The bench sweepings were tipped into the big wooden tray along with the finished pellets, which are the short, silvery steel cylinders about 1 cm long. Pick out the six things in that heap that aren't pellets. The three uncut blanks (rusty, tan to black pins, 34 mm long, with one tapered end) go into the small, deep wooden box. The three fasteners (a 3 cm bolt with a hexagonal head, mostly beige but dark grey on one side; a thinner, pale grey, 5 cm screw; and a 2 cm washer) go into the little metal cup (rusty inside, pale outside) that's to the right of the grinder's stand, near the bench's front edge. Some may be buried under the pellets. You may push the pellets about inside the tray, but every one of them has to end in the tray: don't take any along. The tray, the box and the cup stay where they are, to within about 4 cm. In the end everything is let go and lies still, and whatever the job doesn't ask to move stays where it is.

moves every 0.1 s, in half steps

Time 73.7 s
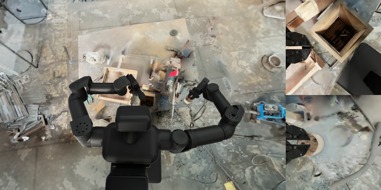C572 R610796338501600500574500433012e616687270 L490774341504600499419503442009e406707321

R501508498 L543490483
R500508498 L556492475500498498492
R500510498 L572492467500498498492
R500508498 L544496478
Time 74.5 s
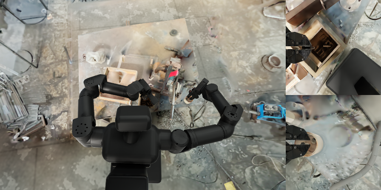C572 R610799338501600500574500433012e616688271 L511775332506600499420504440009e424707326

R500510498 L522564490
R501510498 L510578491
R501508498 L508548492
R501508498 L504548493
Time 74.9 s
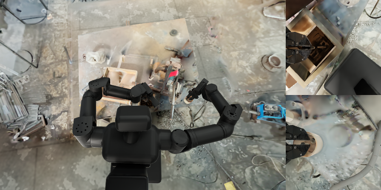C572 R610800338501600500574500433012e616689271 L514786331506600499420504439009e428712324

R500508498 L505556497
R500508498 L500564492
R500508498 L502550493
R501506498 L503528495
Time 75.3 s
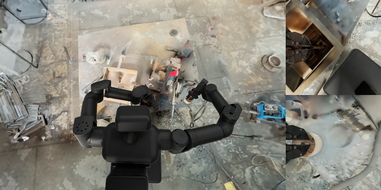C572 R610801338501600500574500433012e615689272 L514796331506600499421504439009e429716322

R501506498 L503524495
R500506498 L503524497
R499506496 L501526498
R500504498 L501520498e501520487
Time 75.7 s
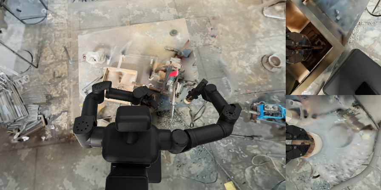C572 R610802338501600500574500433012e615689272 L515800331506600498421504439009e430718321

R500504498 L501516498e499520488
R500504498 L502514493
R501504498 L501512498
R500504498 L504510499
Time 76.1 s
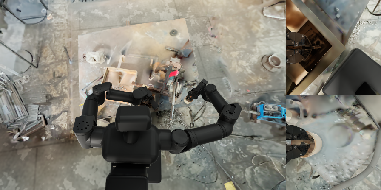C572 R611802338501600500574500433012e615690272 L515804331506600498421504439009e430721319

L504510499
L503508497
L501506498
L501502498
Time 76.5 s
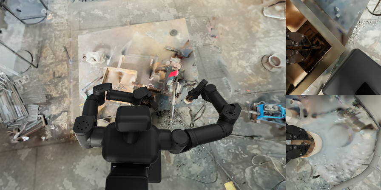C572 R610802338501600500574500433012e615690272 L515805331506600498421504439009e431721319

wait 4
R500500500500500500514 L501500498500500500518
R500500500500500500506 L501500498500498500518
L500500498500500500516
L500500500500500500506
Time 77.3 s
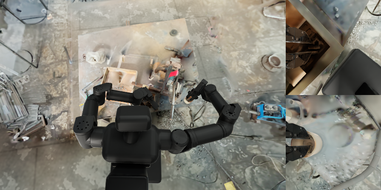C572 R610803338501600500574500433018e615690272 L515805330506600498421504439025e431722318

hold
hold
hold
hold
L498470500
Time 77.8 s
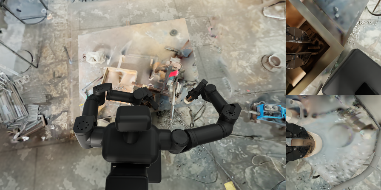C572 R610803338501600500574500433018e615690272 L515804330505600498421503439026e431721319

L496440501
L501450506
R500490500 L500448506
R500480500 L494438501
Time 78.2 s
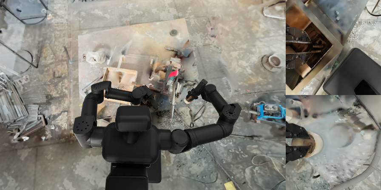C572 R610802337501600500574499433018e615689272 L514794330505600498421503439026e429717321

R502472501 L500420506
R503478503 L499446504
R498462499503500503500 L490432509501508498500
R492444492503500505500 L475408508500514500500
